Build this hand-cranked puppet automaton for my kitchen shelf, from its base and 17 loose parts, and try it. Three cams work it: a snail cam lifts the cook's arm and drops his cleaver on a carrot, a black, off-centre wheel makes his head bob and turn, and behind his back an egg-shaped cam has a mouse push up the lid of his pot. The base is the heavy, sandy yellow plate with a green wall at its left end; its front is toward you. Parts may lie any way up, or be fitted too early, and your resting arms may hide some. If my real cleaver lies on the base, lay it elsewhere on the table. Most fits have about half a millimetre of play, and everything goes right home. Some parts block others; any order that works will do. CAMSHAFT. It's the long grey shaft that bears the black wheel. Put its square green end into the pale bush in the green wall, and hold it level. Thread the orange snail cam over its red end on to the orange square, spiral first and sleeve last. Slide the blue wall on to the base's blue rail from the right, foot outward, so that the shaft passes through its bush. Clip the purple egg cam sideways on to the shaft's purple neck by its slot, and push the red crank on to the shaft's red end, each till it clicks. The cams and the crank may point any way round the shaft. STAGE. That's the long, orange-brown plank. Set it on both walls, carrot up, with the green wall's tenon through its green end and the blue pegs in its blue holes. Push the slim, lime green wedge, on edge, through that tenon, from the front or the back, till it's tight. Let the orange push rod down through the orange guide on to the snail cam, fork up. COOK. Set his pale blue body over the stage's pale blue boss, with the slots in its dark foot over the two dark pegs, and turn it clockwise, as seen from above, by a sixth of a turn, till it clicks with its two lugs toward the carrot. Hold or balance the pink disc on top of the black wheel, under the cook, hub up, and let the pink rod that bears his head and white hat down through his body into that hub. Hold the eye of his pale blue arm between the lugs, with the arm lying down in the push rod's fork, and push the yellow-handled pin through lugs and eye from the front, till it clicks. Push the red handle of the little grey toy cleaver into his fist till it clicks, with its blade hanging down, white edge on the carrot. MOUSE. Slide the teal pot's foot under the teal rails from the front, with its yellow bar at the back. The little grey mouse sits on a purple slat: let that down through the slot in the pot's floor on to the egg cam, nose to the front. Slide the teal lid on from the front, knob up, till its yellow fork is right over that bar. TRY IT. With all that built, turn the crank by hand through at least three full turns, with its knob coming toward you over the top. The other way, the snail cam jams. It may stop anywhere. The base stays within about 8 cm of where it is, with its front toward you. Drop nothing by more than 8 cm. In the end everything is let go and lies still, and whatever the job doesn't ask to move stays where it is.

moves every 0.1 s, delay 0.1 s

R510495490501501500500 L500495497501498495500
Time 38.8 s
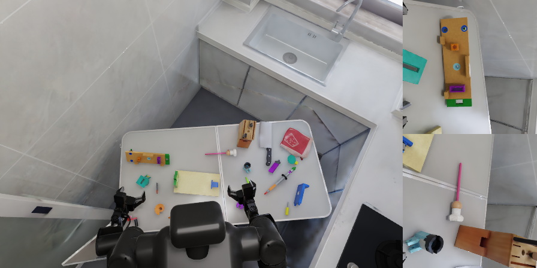C569 R545810302482558580597499522106e566746177 L409809295517555582598499481107e421750171

R520490480 L501491495501495490500
R524491476500502500500e521467484 L500490494501494490500e495488492
R528497478502505499500e522470489 L501490495502495490500e489485492
R531503480503507498500 L502492493501495490500
R533509478503508499500 L501493494501494490500
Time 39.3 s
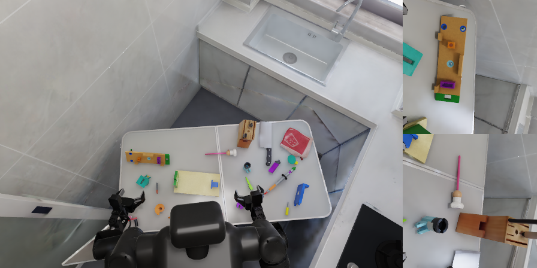C569 R556807294487554583599498516106e571736173 L410804293519549585598481489107e420746169

R534509481503508500460e511484496 L503492495501494489465e495488493
R534512481502507500460e519486500 L504492495500495489465e488485493
R533512482502505499460 L505494493499496490472
R533512482503506499460 L506493493497495490490
R534512483503506499464e512496503 L506493494495495490500e486484495
